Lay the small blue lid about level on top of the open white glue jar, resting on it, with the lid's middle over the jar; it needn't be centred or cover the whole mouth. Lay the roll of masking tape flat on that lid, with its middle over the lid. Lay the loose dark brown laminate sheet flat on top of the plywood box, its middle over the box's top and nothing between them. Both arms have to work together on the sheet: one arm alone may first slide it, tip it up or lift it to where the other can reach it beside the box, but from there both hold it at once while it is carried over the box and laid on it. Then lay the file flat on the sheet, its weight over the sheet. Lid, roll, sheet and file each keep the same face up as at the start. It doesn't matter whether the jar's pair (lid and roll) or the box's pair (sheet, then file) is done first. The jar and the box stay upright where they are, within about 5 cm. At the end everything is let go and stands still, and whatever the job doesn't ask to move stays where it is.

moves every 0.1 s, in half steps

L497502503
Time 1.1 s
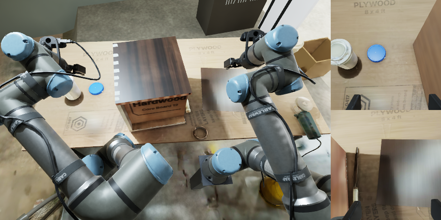C562 R581657390499588548600500503088 L396657380498588547600500505088

L485512515495500497500
L471526533487498495500
L454542552479498491500
L447558568473498492500
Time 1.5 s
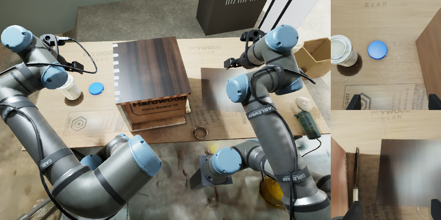C562 R581657390499588548600500503088 L391662386501592538600497506088

L439580583469498491500
L441600596465498492500
L445622605462498494500
L454640609462500496500
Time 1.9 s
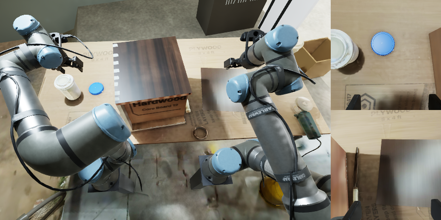C562 R581657390499588548600500503088 L380681403505598517600494508088

L465654607461502500500
L477662599463502502500
L487664589464502505500
L496654575471502504500
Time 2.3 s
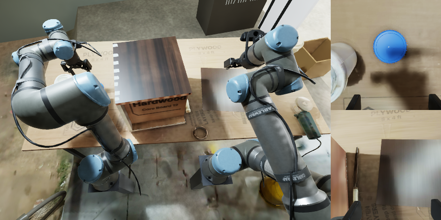C562 R581657390499588548600500503088 L376710420504600494600497508088

L502636560474504505500
L505606542481504504500
L504566528487502503500
L501528513
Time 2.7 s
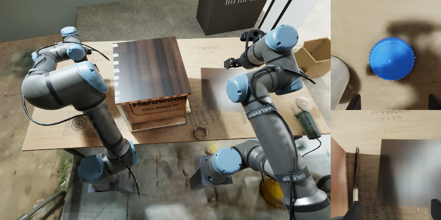C562 R581657390499588548600500503088 L377728427501598482600500506088

L499506504
hold
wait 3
L501506506504500501500
L500520520510500500500
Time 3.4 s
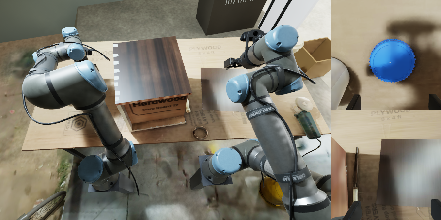C562 R581657390499588548600500503088 L377729428501599483600500506088

L498540540518500500500
L498554557527502500500
L496562565533502501500
L500560566535504501500
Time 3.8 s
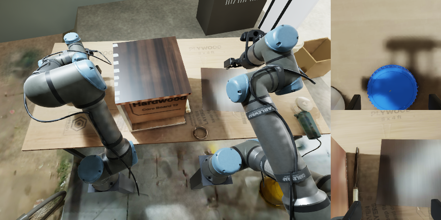C562 R581657390499588548600500503088 L377737437501600498600499505088

L499556563535504501500
L503546554530504502500
L502534539524502501500
L503520523516502501500
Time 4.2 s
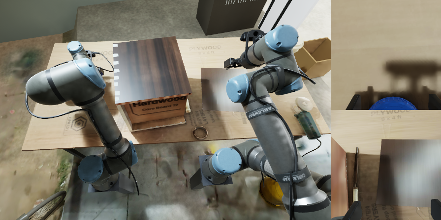C562 R581657390499588548600500503088 L377746447499598518600500503088

L502510511508502500500
L500504502
hold
hold
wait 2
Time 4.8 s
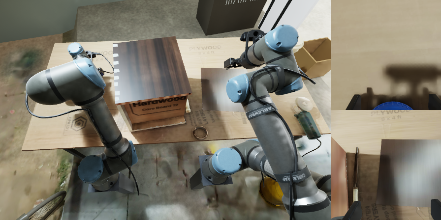C562 R581657390499588548600500503088 L377746448500598521600500502088

L500510500500500500462
L500520500500500500462
L500528500500500500464
L500528500500500500479
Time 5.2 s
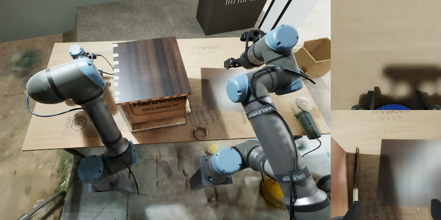C562 R581657390499588548600500503088 L377750448500598521600500502053

L500528500498500500494
L500528500
L501518488
L501508478
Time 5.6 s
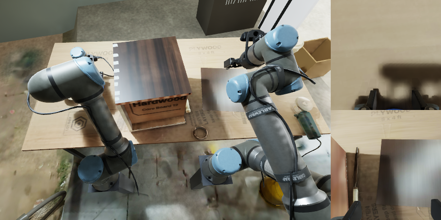C562 R581657390499588548600500503088 L377754447500598520600500502050

L501500467
L500496469
L501494467
L501496476
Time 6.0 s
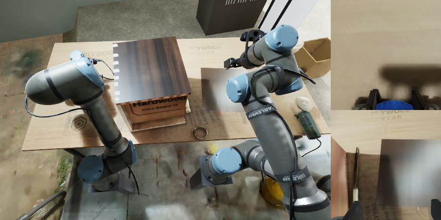C562 R581657390499588548600500503088 L377754441500598520600500502050

L499496477
L499496475
L499496477
L501496476
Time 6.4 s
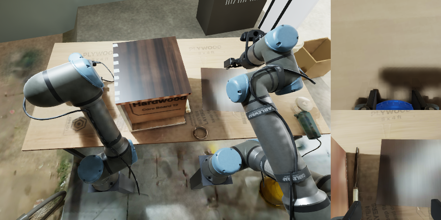C562 R581657390499588548600500503088 L377754437500598520600500502050

L501496476
L501496476
L501496478
L499496475
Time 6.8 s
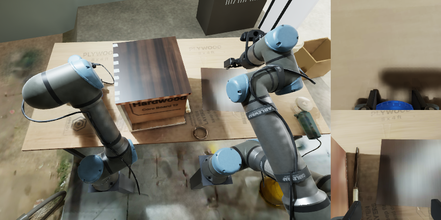C562 R581657390499588548600500503088 L378754432500598520600500502050

L499496477
L501496478502504500500
L505496475502508500500
L505496477502508500500
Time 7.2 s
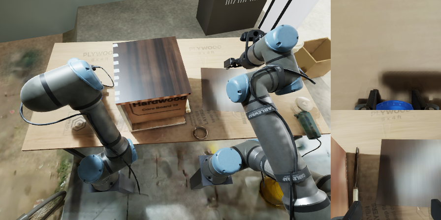C562 R581657390499588548600500503088 L378754428500598520600500499050

L505496477500508500500
L503496474500510500500
L503496476500510500500
L503496476500510500500
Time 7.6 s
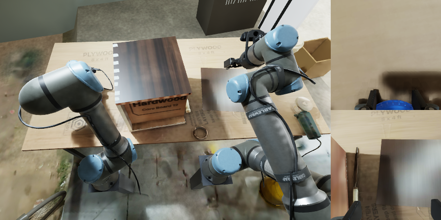C562 R581657390499588548600500503088 L379754423502598520600499494050

L503498476502510500500
L503498476502508500500
L501496476502508500500
L502496474500510500500
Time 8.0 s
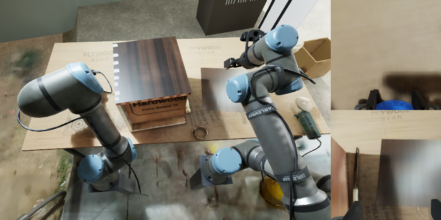C562 R581657390499588548600500503088 L379754419503598521599500488050

L501496476500510500500
L501498476500506500500
L500498473500504500500
L497496477
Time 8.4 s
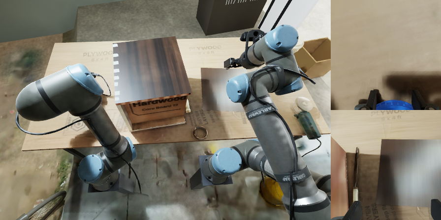C562 R581657390499588548600500503088 L380754414504598520599499484050

L496496479
L495496474
L497498477
L495498476
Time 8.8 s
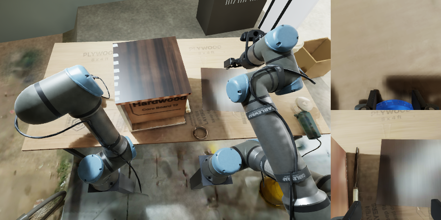C562 R581657390499588548600500503088 L379754410504598520599499484050

L495498476
L495498476
L494496478
L495496474
